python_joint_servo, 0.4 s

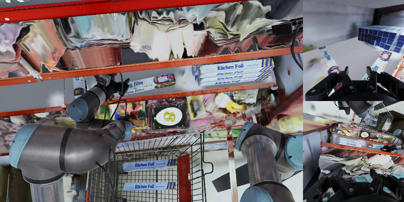R joints 42 -132 94 -76 -68 -34, 321 -391 543, 53 -2 -85, 14 99 7, 87. L joints 58 -46 112 -211 -113 -164, 616 31 54, 42 -73 -54, -86 -51 0, 62. Camera 58 162 1226, 32 -16 -94, -45 -89 0
right.servo_j([0.735, -2.298, 1.642, -1.328, -1.179, -0.595])
right.gripper.move(0.087)
left.servo_j([1.007, -0.805, 1.962, -3.674, -1.965, -2.868])
left.gripper.move(0.062)

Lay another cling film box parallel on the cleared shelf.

left.servo_j([1.061, -0.781, 1.884, -3.503, -2.223, -2.635])
